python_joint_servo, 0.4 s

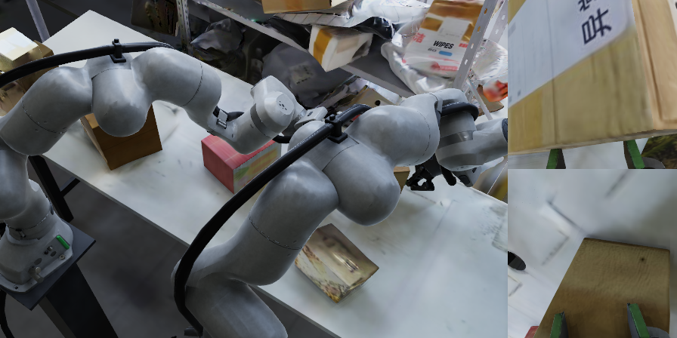R joints -15 38 -8 -89 38 109 7, 646 -431 112, 2 55 -84, -72 -57 -39, 51. L joints -40 47 0 -84 -82 138 59, 546 -306 109, -6 -82 -56, -55 -44 71, 51. Camera -303 -552 1260, 51 32 -79, 54 -84 0
right.servo_j([-0.266, 0.672, -0.142, -1.546, 0.668, 1.901, 0.121])
right.gripper.move(0.051)
left.servo_j([-0.697, 0.828, -0.005, -1.470, -1.424, 2.407, 1.028])
left.gripper.move(0.051)

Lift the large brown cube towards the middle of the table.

right.servo_j([-0.256, 0.619, -0.140, -1.583, 0.656, 1.870, 0.134])
left.servo_j([-0.707, 0.825, 0.003, -1.431, -1.396, 2.409, 0.972])
